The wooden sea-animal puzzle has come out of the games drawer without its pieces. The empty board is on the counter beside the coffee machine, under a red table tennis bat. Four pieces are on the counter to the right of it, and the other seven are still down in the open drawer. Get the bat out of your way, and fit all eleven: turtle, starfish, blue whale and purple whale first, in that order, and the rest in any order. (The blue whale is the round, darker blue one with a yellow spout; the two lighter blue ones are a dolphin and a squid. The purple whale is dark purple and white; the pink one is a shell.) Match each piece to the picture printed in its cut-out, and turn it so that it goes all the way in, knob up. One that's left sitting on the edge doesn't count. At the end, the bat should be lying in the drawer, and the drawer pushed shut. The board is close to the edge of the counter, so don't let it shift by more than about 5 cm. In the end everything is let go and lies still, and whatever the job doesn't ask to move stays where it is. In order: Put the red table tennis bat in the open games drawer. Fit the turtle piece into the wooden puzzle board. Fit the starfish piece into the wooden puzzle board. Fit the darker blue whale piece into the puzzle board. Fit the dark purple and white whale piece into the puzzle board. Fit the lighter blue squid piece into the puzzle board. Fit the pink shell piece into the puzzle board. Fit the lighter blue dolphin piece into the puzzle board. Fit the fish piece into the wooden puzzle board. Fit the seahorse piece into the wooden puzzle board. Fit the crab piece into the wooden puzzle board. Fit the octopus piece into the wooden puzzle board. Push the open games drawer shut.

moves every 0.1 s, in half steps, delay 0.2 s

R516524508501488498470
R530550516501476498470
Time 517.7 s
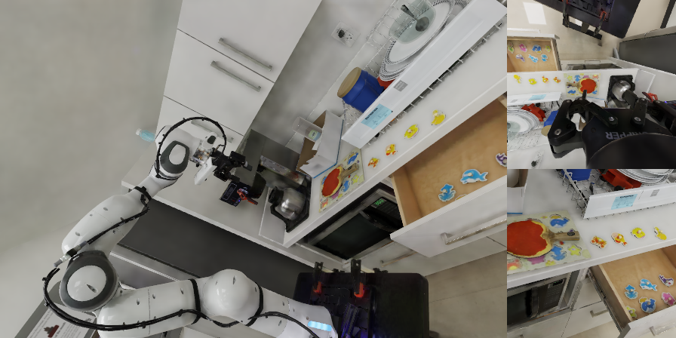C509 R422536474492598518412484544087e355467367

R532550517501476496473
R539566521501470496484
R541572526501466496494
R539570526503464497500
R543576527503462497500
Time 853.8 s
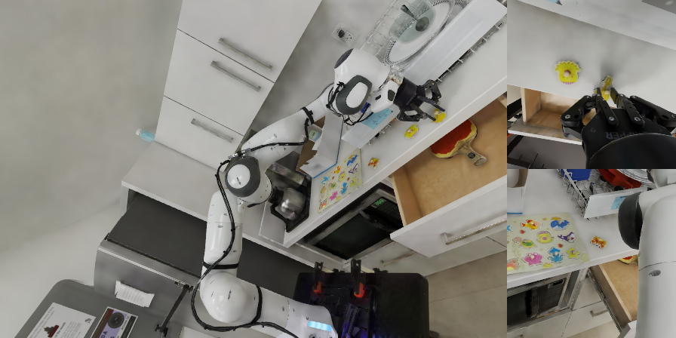C509 R547638443501600500598499478018e434533427

R495504496499502502488
R495504496499502502488
R495504496499502502488
R495504496
R495504496
R495504496
R495504496
R495504496
R495504496
R495504496
R495504496
R489468500499494502490
R484434502499488502490
R464422516501472503490
R445412526501458503490
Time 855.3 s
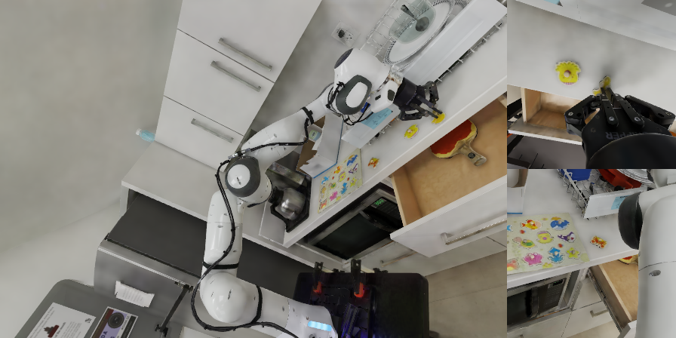C509 R547638443500600500598500479011e433532427

R425422533501450503490
R409436536499446502490
R403452536499444502490
R401462535500442500490
R401466535503440499490
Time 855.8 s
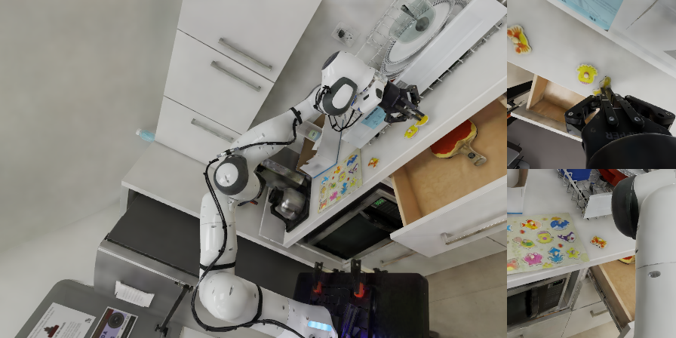C509 R537632451497600502600502506011e428523431

R404464534503440497490
R404462532503440497490
R404460532503440497490
R404460534503440497490
R405460535503440497490
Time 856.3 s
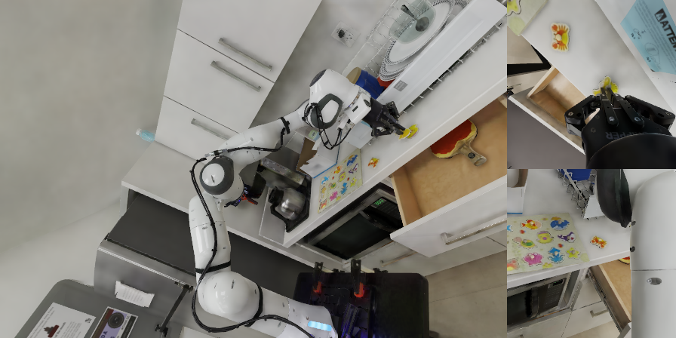C509 R522632460496600502591503541011e420513436

R405462535503440497490
R405462535505440498490
R408464533506440496490
R411464532506440496490
R414464529505440493490
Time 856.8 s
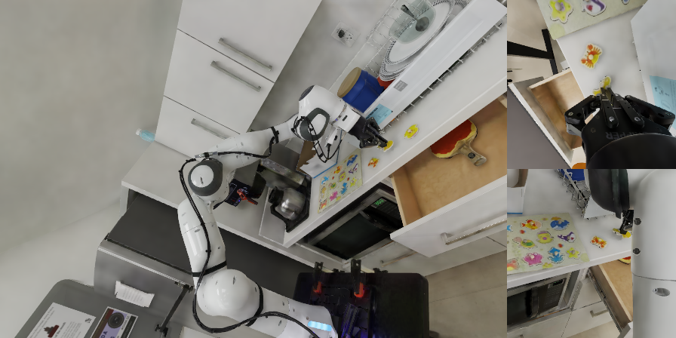C509 R506632469493600504572502569011e413505437

R418464529505440493490
R416464530505440493490
R412464535507440494490
R431464523504454495490
R431464523504454495490
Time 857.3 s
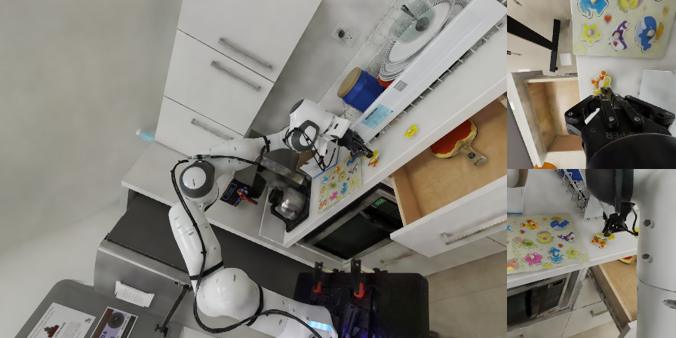C509 R492631478492600505544499590011e407499437

R432464526505452493490
R425466533507444492490
R419468538507442492490
R418468541507440492490
R420468540505440491490
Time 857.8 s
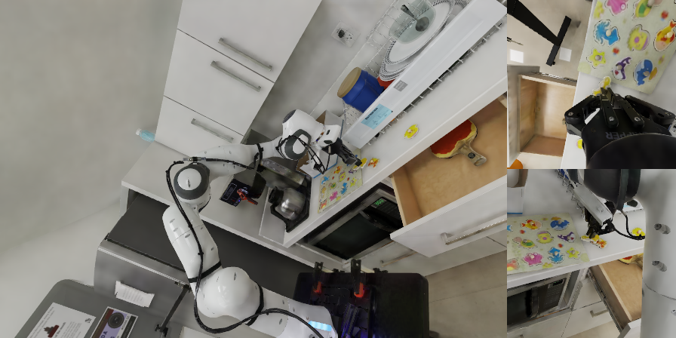C509 R479631486490599506517495598011e403495436

R422468541507438492490
R424468542507438492490e473460475
R425468544508438490490
R426468547508440490490
R451468528507456492490
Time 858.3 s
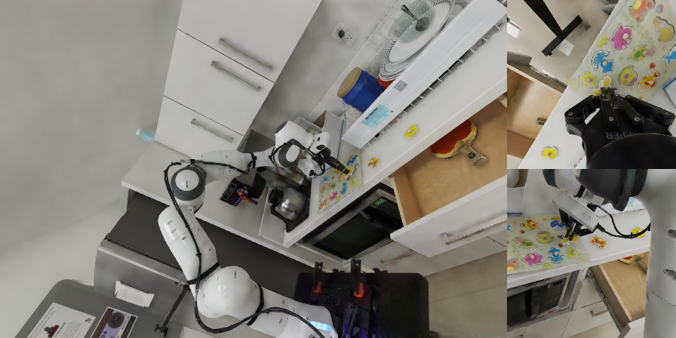C509 R464631496488599507482491598011e400492436

R453468527507456492490
R455468528508452490490
R448470536509444488490
R441470542511440489490
R438470545511440489490
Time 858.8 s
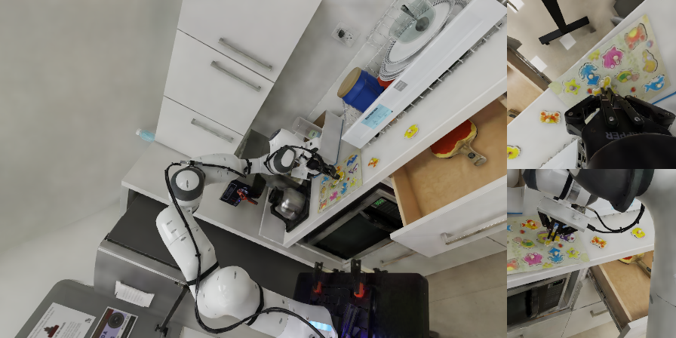C509 R453631505487599508456487589011e398491436

R437470547511440489490
R439470547509438488490
R438470549509438488490
R441472554511438487490
R444472558511440487490
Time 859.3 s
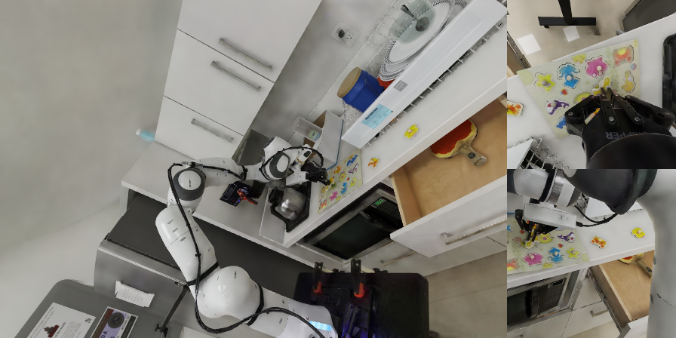C509 R440631515485598509429483568011e396491437

R465472542509456488490
R472478539509458488490
R478484536509460488490
R479488537509460488490
R488490532506470490490
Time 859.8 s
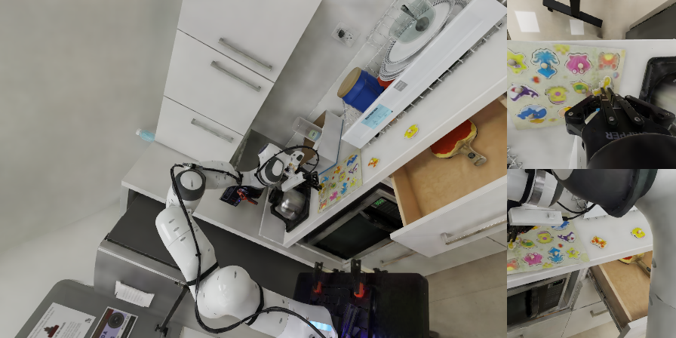C509 R429630523484598510413481545011e394491439

R497500525506476490490
R505506521506480490490
R508510518506480490490
R510508519506482490490
R511506517506484490490
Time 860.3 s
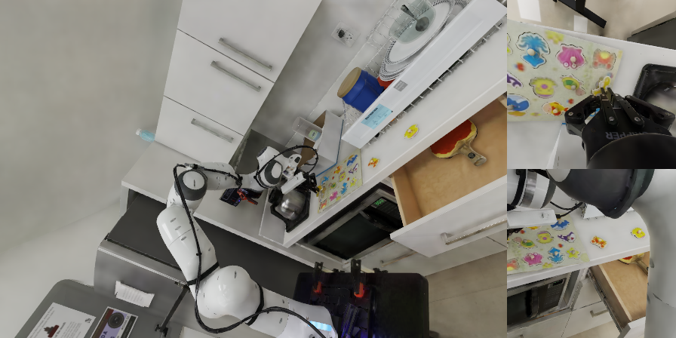C509 R425632525483598510408481534011e394492440

R511504517504484491490
R511504517504484491490
R511500517504486491490
R513496516505488491490
R514490514505490491490
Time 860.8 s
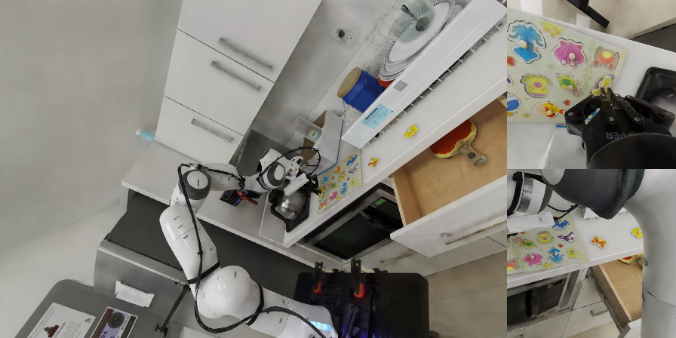C509 R424635526483598510406481529011e394494441

R517488513505492491490
R515486512505492491490
R515486510504492491490
R512486509503494493490
R507488505
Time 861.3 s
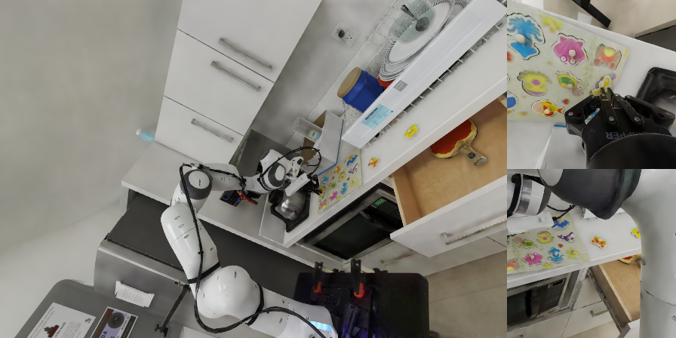C509 R425635527485598511405483526011e394495442

R504490501
R501494498
R500494496
R498494495
R498494495
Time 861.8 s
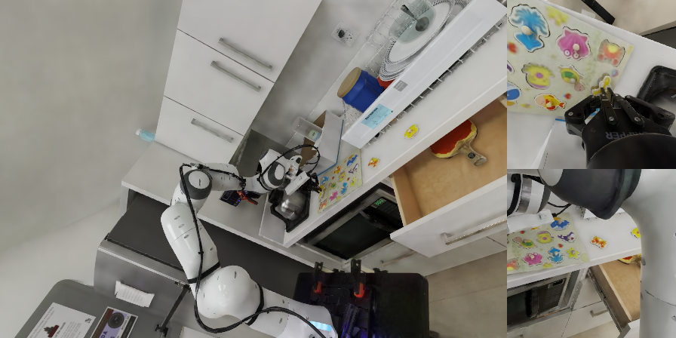C509 R426635529487599512404485524011e394495442

R498496495
R496498494
R497500492
R497500492
R496500494
R498500495
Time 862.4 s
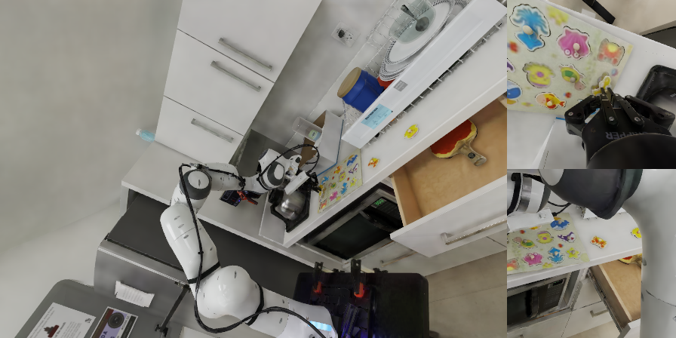C509 R426634529487598512404485524011e394494442

hold
hold
hold
hold
hold
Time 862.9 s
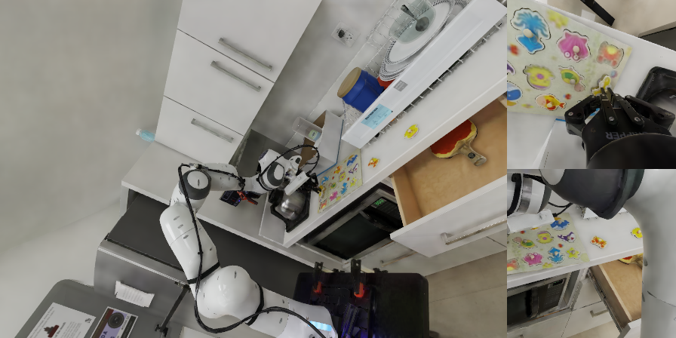C509 R425634528487599511404485524011e394494442

R500504504
R500508506
R500512506
R500514506
R500516506
R500518506
R499520508
R499520508
R501518509
R501518509
R500516511
R500516511
R502514511
R502510511
R504506512
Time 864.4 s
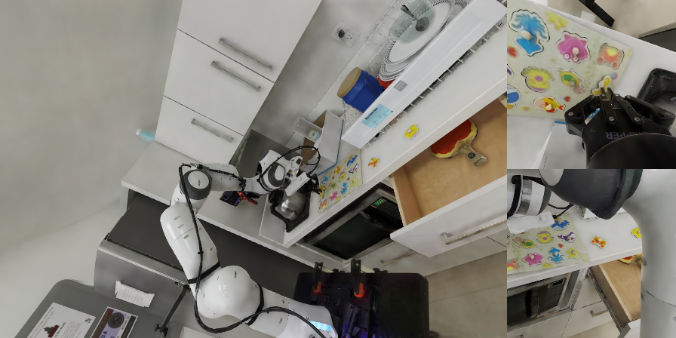C509 R425636527487599511404485524011e394495442

R505504510
R503502508
R500500504
hold
hold
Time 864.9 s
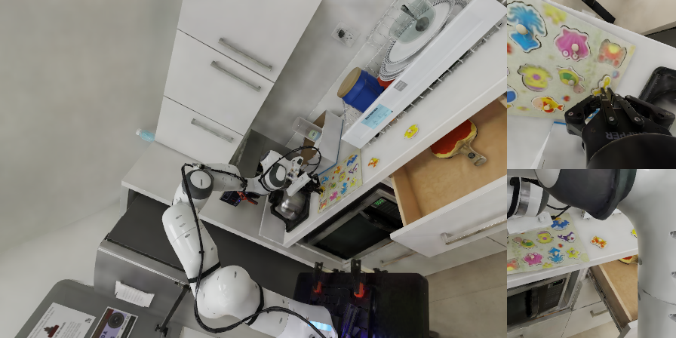C509 R426637529487599511404485524011e395496443

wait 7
R501498496
R502498494
R505498493
R505498491
R508498490
R508498490
R508498490
R508498490
R508498490
R506498490
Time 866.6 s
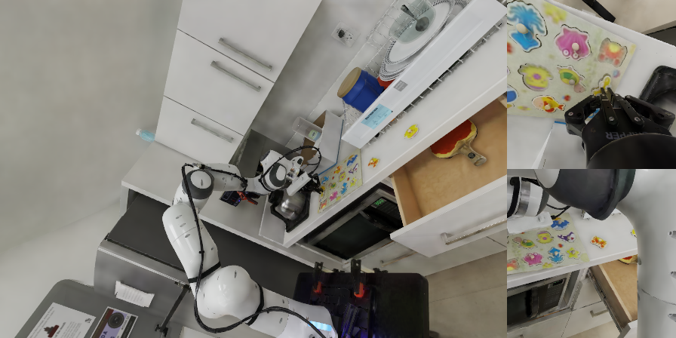C509 R426637529487599511404485525011e395496443

R505498491
R501498492
R498498493
R498498495
R495498496
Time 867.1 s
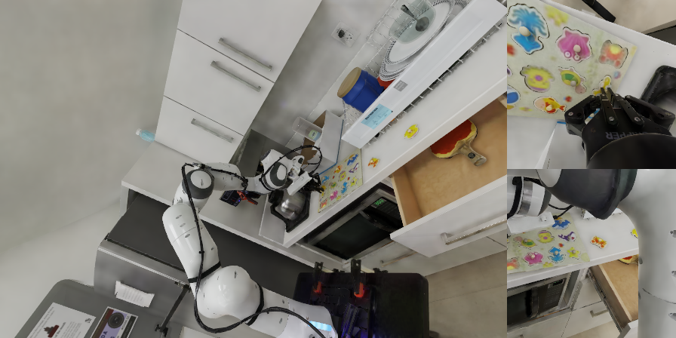C509 R427637528488599511405485526011e395496443

R495496496
R497496497
R496498499
hold
hold
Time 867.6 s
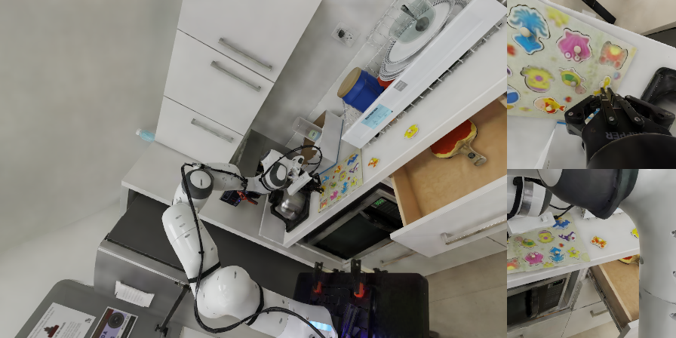C509 R427637527487599511404485525011e395496442

hold
hold
R499500502500500500514
R502500501500500500514
R502492501500500500514
R502482501500500500506
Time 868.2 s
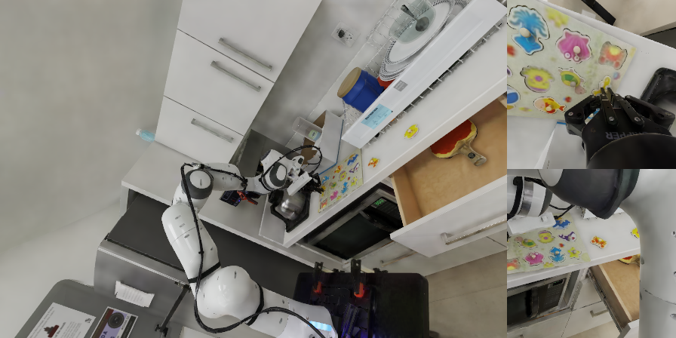C509 R427637527487599511404485525020e395495442

R502466501
R500454500
R499462497
R500476496
R498490493
